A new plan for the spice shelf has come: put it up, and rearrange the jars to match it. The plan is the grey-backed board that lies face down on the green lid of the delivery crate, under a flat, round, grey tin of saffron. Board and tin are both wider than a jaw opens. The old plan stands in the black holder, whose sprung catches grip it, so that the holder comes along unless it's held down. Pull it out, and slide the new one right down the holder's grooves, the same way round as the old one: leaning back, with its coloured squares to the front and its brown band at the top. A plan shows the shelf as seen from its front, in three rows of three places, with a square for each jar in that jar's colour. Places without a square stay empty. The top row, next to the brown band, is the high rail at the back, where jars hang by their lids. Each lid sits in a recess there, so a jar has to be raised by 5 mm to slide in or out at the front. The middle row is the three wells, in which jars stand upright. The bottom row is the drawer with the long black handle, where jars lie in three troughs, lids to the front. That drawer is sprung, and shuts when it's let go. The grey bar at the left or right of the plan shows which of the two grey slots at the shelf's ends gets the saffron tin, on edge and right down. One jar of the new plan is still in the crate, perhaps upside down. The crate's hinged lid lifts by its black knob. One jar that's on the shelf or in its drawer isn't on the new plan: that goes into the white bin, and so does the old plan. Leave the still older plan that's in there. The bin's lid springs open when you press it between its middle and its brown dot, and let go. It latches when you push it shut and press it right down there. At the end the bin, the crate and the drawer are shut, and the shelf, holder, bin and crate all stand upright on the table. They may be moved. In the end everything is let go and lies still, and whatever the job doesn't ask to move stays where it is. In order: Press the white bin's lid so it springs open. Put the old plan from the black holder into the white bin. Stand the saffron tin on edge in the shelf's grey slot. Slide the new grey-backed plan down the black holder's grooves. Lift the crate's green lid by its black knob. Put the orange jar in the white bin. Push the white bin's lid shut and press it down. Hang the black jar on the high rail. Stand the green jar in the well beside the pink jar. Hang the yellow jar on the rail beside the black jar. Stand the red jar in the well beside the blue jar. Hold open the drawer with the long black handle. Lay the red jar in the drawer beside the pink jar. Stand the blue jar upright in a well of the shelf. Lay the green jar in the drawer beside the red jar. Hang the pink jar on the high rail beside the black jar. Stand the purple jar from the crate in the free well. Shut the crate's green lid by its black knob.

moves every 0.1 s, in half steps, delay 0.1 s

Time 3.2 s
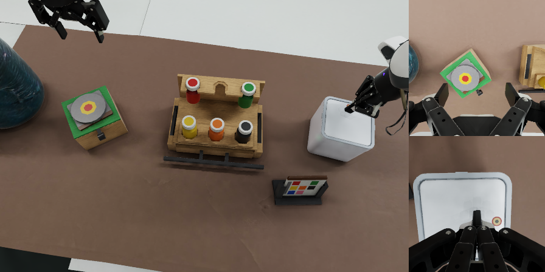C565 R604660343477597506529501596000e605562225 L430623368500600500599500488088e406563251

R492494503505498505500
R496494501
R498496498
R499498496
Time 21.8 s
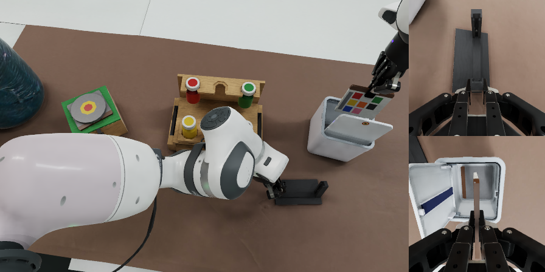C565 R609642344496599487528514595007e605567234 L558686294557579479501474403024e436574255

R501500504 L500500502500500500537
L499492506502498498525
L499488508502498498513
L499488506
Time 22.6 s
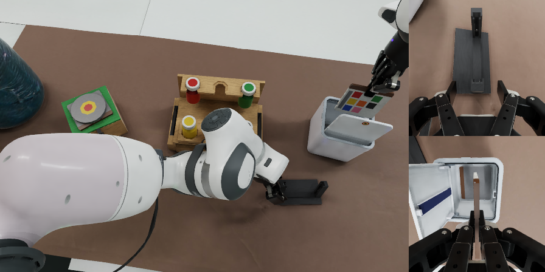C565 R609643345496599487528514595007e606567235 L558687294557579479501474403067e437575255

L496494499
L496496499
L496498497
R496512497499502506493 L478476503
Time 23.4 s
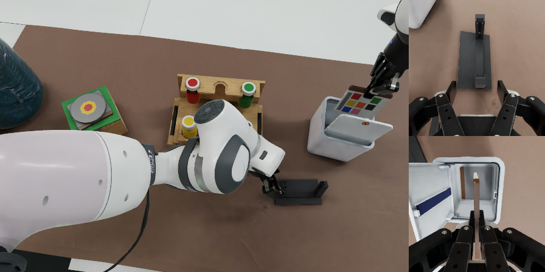C565 R609645345495599486527515595007e606568235 L554680297558579480502475403067e432571252

R484582488503504510493 L344464498504488512500
R482592482503504508493 L336480493504486512500
R483596478503504508493 L332486492504486512500
R483588478503504508493 L332486492506484511500
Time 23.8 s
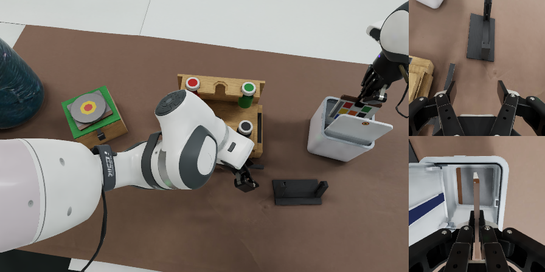C565 R609656345495599485527516595007e606568236 L533675300556581486509477403067e422563242

R485580478503504508493 L332484496506484511500
R486570482503504508493 L334480497506484511500
R487562481503504508493 L337478501504484512500
R488542485503504508493 L343478515503484510500
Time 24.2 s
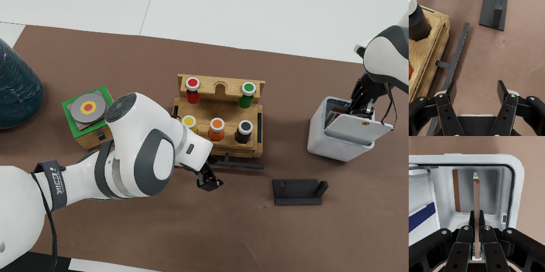C565 R608668343494599485527516595007e606569237 L509674301552585493519481404067e413557229

R489524489503504508493 L348478528505484509500
R491510491503504508493 L357482549505484509500
R491504493505504507493 L365486564505486509500
R491504493505504507493 L375488581505486509500
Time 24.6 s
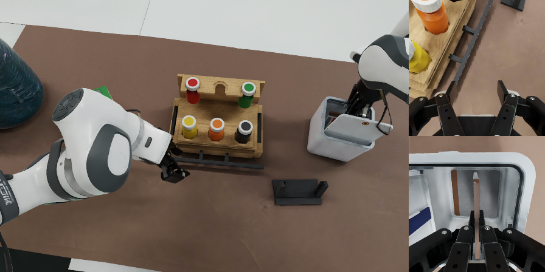C565 R608672342494599485527516595007e606569238 L487671308549587501530485406067e407555218

R491504493505504507493 L385490592505486509500
R493502491503504506493 L392492599503486510500
R494498489 L399490604503488510500
R497494490 L402492612503488508500
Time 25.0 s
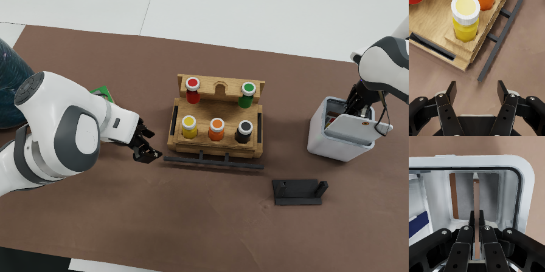C565 R607673342491599486528516595007e607569237 L467670321545589510539490408067e405555218

R497492492 L404498617503486508500
R497494494 L405504621501486508500
R500498498 L403506626501486508500
L404508630503486508500
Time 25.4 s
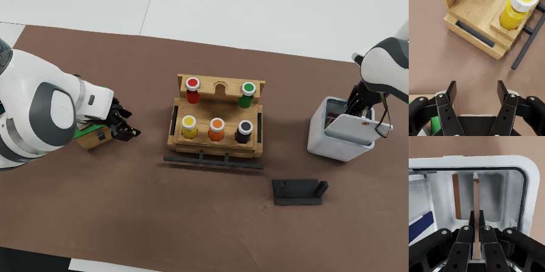C565 R606672341491599487528515595007e607568236 L449667338540590517548495413067e404555224

L402508630503486510500
R500504502 L413510620503488510500
R501502504 L423510609501490508500
R501502504 L452512579501494506500
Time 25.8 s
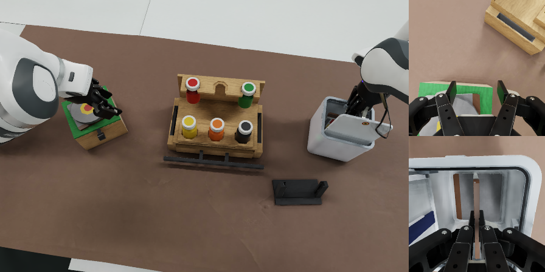C565 R606672341491599487528515595007e606568236 L437667352536590522554499416067e403556232

R501502504 L476512551499496504500
R501502504 L492512531
R501502504 L497508521
R501502504 L496508519
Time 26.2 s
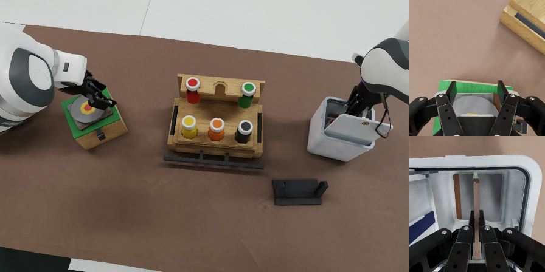C565 R606672341491599487528515595007e606568236 L432667358536590523556499417067e403557237

R501502504 L496508519
R501502504 L496508517
R501502504 L500508512
R501502504 L501506508
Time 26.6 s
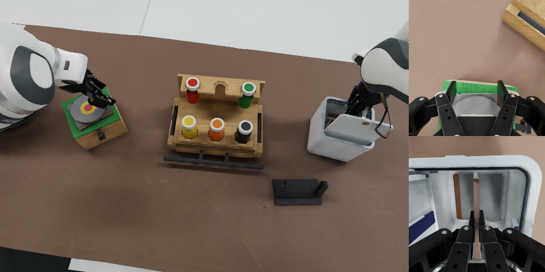C565 R606672341491599487528515595007e606568236 L432668360534591523555500417067e403558238

R501502504 L504502501
R501502504 L504498497
L503496496
L501496494
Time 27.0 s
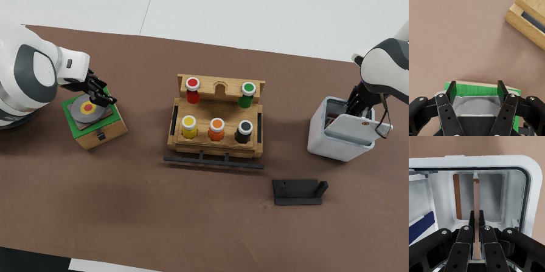C565 R606672341491599487528515595007e607568236 L432669361534591523556500417067e403558240

L499496494
L499496494
L499496494
L499496494
L499496494
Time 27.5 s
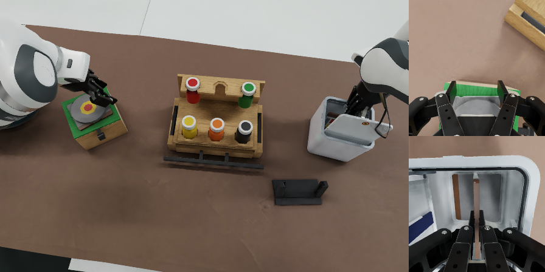C565 R606672341491599487528515595007e607568236 L432669361534591523556500417067e403558240

L499496496
L499496496
L499496496
L499496496
L497498496
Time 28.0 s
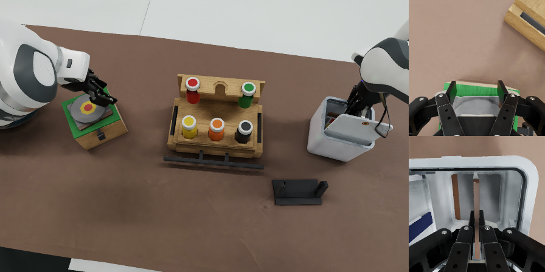C565 R606672341491599487528515595007e607568236 L432668361534591523556500417067e403558240

L497500496
L497502496
L499504496
L499502496
hold
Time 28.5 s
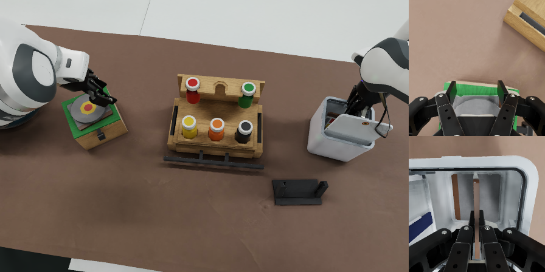C565 R606672341491599487528515595007e607568236 L432668360534591523556499417067e403558239

hold
hold
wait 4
R500500500500500500514 L498506502492500513500
R500500500500500500509 L498510502483500526500
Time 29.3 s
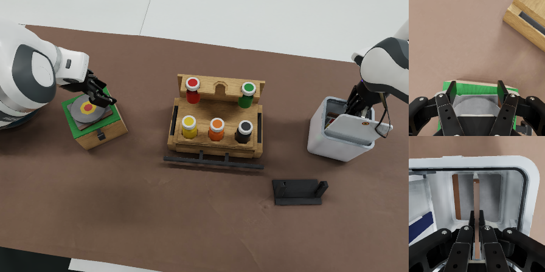C565 R606672341491599487528516595007e607568236 L432668360533592522556500417067e403558239

R500500500500500500509 L503510504476500535500
L510508513473500538500
L511514521472500536500
L510522529470500536500
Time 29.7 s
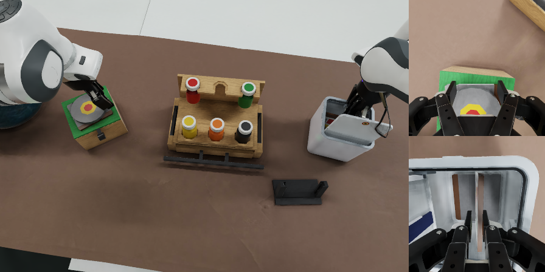C565 R606672341491599487528516595016e607568236 L430668356514598512556502417067e404558240

L510536531477500525500
L512542533486500514500
L512548531491500505500
L509546523494500501500
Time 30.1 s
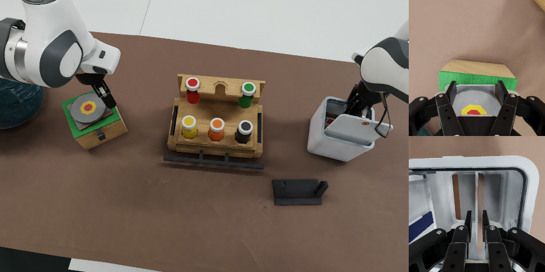C565 R606672341491599487528516595016e607568236 L430671357500600502556502417067e405561247

L509532519
L509522521
L509518519
L509518519
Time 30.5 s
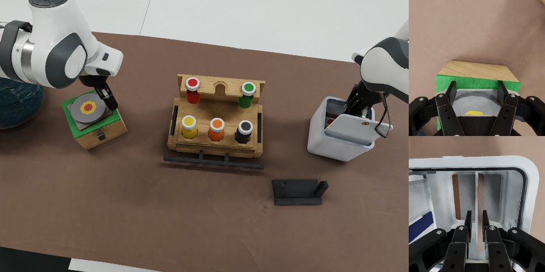C565 R606672341491599487528516595016e607568236 L430673357500600501556501417067e406562249

L509518519
L509518519
L507518519
L506516515
L506508511
L503506504
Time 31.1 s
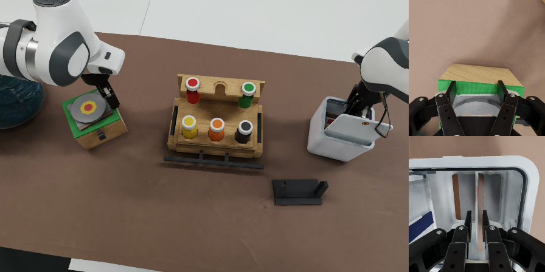C565 R606672341491599487528516595016e607568236 L431675360500600500556500417067e406563251

L502506500
L502506498
L502506498
R504468503500500500524 L493504493
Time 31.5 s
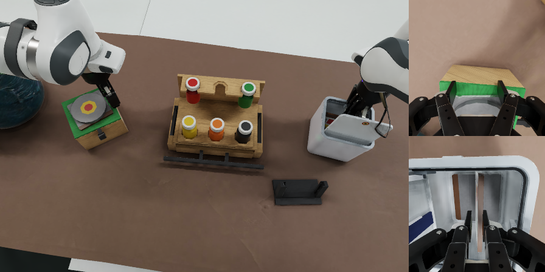C565 R606672341491599486528516595016e607568236 L431675360500600500556500417067e406563252

R507438507500500500523 L484502488
R508392511500498502523 L473502481
R508358513503498504511 L463502477
R497338504506498511500 L463502477
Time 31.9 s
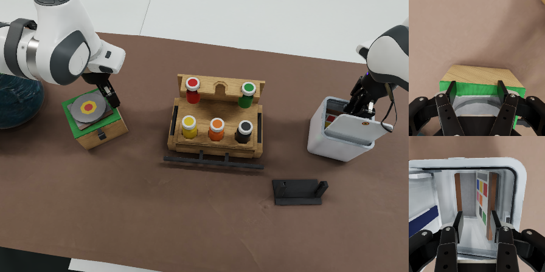C565 R607665343491599486528517595039e607568236 L431675360500600500556500417067e406563252

R485332494507496521500 L465502476
R478334483510494527500 L473488477
R473338477510492531500 L481474478
R468340474510492531500 L485474480
